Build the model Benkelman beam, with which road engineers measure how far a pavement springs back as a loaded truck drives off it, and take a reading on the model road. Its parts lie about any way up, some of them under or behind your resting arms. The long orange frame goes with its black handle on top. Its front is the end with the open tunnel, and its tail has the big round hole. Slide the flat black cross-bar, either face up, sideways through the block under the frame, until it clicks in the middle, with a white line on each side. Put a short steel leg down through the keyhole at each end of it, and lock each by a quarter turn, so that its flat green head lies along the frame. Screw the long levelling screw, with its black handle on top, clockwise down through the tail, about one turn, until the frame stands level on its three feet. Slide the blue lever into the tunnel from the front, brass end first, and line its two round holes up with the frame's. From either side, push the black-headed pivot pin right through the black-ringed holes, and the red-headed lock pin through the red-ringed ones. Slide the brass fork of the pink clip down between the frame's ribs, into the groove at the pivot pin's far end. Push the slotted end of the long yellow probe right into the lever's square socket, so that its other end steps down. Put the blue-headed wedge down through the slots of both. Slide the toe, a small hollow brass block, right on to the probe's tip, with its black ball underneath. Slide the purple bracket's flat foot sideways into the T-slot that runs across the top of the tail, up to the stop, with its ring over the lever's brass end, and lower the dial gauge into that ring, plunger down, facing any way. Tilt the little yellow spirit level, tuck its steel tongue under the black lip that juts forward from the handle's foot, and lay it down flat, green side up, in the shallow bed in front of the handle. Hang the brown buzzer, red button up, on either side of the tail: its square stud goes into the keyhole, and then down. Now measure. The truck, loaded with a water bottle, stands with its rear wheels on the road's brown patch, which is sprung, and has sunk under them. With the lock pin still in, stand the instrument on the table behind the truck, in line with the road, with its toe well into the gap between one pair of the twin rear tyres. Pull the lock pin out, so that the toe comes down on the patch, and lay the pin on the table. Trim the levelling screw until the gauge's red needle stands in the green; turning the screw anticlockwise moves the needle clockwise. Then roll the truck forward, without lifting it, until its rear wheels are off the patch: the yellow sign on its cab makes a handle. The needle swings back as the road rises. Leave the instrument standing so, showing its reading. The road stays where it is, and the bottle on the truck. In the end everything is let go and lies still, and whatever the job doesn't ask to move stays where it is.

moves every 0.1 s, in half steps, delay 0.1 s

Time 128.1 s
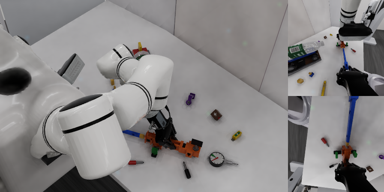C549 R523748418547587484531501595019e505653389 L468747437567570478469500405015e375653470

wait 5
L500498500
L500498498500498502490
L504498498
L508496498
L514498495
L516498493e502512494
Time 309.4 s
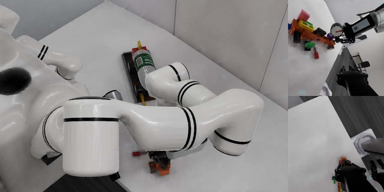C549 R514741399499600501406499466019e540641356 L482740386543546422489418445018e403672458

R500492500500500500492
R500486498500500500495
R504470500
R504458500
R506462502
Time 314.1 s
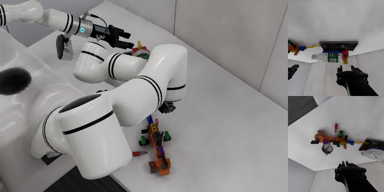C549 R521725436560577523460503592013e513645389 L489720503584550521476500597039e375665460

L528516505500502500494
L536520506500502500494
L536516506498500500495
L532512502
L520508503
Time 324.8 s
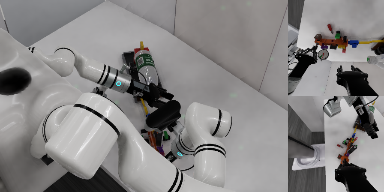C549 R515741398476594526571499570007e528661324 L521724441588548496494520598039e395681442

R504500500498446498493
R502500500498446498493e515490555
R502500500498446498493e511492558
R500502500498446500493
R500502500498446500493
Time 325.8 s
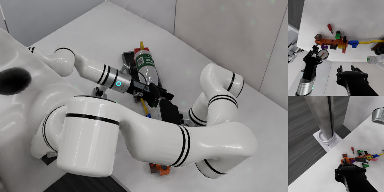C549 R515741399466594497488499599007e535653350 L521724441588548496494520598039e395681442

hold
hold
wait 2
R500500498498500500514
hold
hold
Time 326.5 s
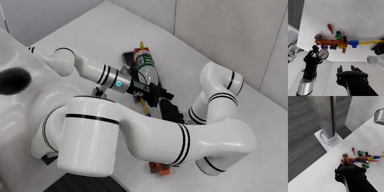C549 R515741399467594496485499599013e535653352 L521724441588548496494520598039e395681442

R500496500500500500495
R502490500500500500493
R506486502500500500494
R512472503
R516460503
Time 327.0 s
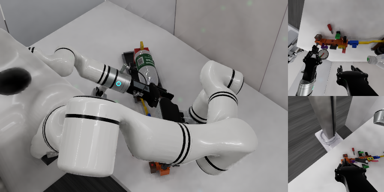C549 R516739398466594495485499599013e535652352 L521724441588548496494520598039e395681442

R516464501
R512474501
R506486502
R502492502
hold
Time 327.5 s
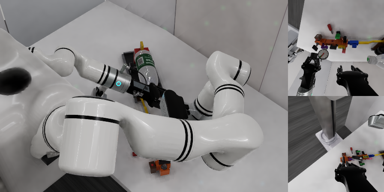C549 R518733399467594495485499599012e537649352 L521724441588548496494520598039e395681442

hold
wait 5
R500500500498514496500
R498498500494526492500
R498498498487552487510
R496496498481574481510
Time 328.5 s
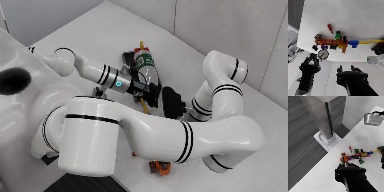C549 R517732399470595497502504600014e537649350 L521724441588548496494520598039e395681442

R496496498481580479515
R496494498483582477509
R492496496487584479513
R490496499491584480509e478536499
R492496496493584480513e472542503
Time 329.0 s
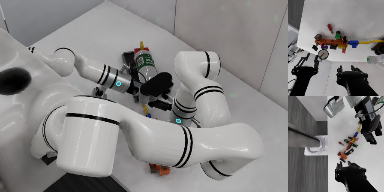C549 R516730399487599499574510566034e536652348 L521724441588548496494520598039e395681442

R486496499495582482509
R488498501497558488508
R492500500500536492500
R496500500500516496500
R496502500
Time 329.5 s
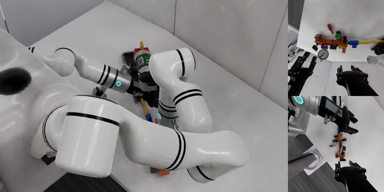C549 R515729399499600500599501516047e531659350 L521724441588548496494520598039e395681442

hold
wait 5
R498510500
R498520500
R498534500502502500495
R498542500502502500495
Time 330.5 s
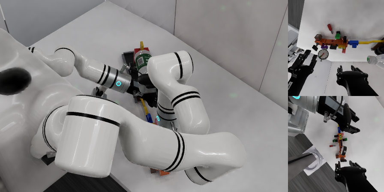C549 R515732399500600500599500516047e530660350 L521724441588548496494520598039e395681442

R498538498
R498532500
R498522502
R498512500
R498506502500500500495
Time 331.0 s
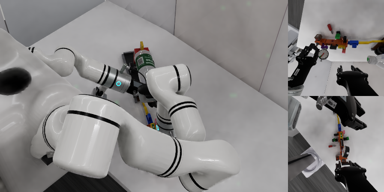C549 R515740399500600500599500516043e528663348 L521724441588548496494520598039e395681442

R500502500500500500495
R500500502500500500491
R500500502500500500494
R500500502502500500463
R498500502502500500466
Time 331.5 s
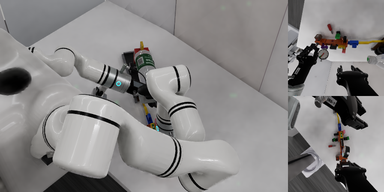C549 R515740398500600499599500516034e528663348 L521724441588548496494520598039e395681442

R500500502500500500469
R502500500500500500469
R500500500500500500469
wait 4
R500500500500492500490
R500500500500486500490
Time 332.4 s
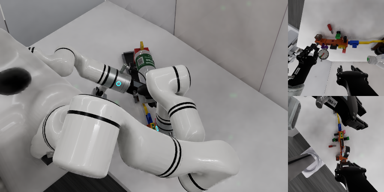C549 R514740399500600500599500517032e528663348 L521724441588548496494520598039e395681442

R500500500500472500490
R500500500500462500490
R500500500500470500490
R500500500500480500490
R500500500500490500490
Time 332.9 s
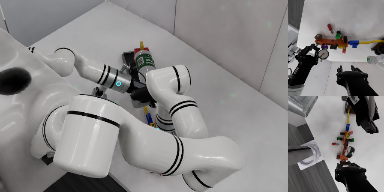C549 R514740399500600500591500540032e530661348 L521724441588548496494520598039e395681442

hold
hold
hold
R500500500500500500514
hold
R500500500500500500505
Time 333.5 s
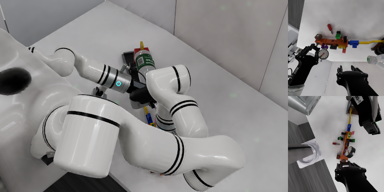C549 R514740399500600500590500543037e530661348 L521724441588548496494520598039e395681442

hold
R502494498
R502488498
R502470500
R500458500
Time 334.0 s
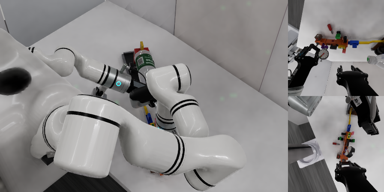C549 R514738399500600500590500543038e531660348 L521724441588548496494520598039e395681442

R502462500
R502472498
R502486498
R502496500
hold
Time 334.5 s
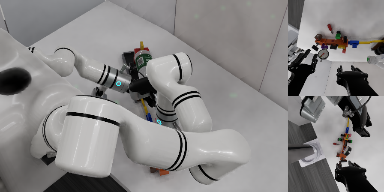C549 R514732399500600500590500543038e532657349 L521724441588548496494520598039e395681442

hold
L486490509504502508500
L473482517507504516500
L446468539516510529500
L421464552520514541500e507442606
L411468563522518545500e518420621
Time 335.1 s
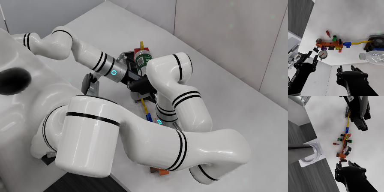C549 R514732399500600500590500543038e532657350 L513720445579561495496513599039e395676450

L405482565523520549500
L407492567521522549500
L409498563519524549500
L409514565514522547500
L413524563512520545500
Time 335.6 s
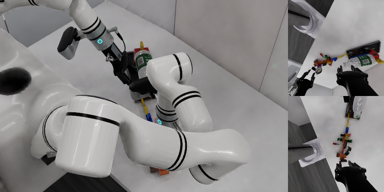C549 R514732399500600500590500543038e532657350 L489718460545589495514499599039e401656473

L434524547510514534500
L457518528505510522500
L481510511503504510500
L494502504
hold
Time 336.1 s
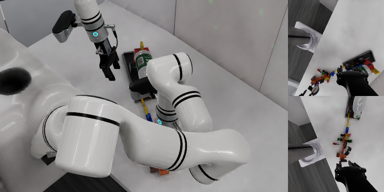C549 R514732399500600500590500543038e532657349 L477722468524597497524497597039e406648478

hold
hold
R500492508506504502500
R503484518512508503500
R504472536524516507500
R506460548532522508500
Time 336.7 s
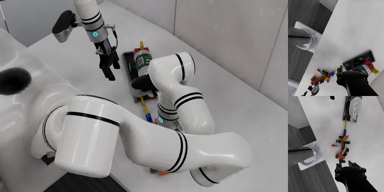C549 R515729402499600507592498539038e533657347 L477722468524597497524497597039e406648478

R506468538526518507500
R503480524516512505500
R501490512508506504500
R500498504
hold
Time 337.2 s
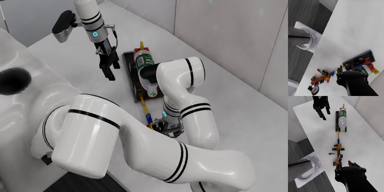C549 R516723409496597523596497527038e533658341 L477722468524597497524497597039e405648478

hold
hold
L504510502494486494496
L508522504489472489500
L512542505479448481488
L518554505469428474488
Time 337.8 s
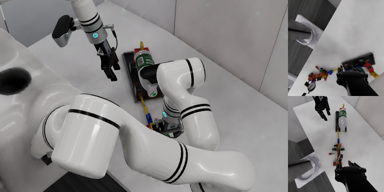C549 R516723409496597524596497527038e533658340 L478725470530595496509501600035e401652475

L516562505462424470488
L516562505458426470488
L516562505453426472488
L518562503448428471489
L514548499457446476491
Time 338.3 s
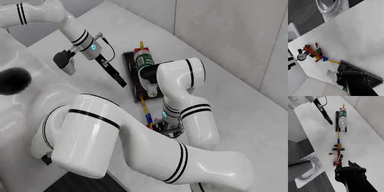C549 R516723409496597524596497527038e532658340 L483738472554584494456535582015e387668462

L508534500469464484493
L508512502486482491495
L502506498494494498500
hold
hold
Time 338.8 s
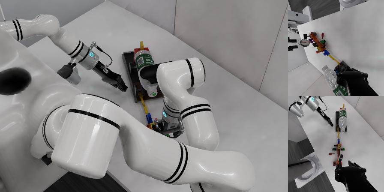C549 R516723409496597524596497527038e532658340 L485745472566575493441557557000e385674452

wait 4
L504502500
L506506500
L512512499
L518516499
L522516499
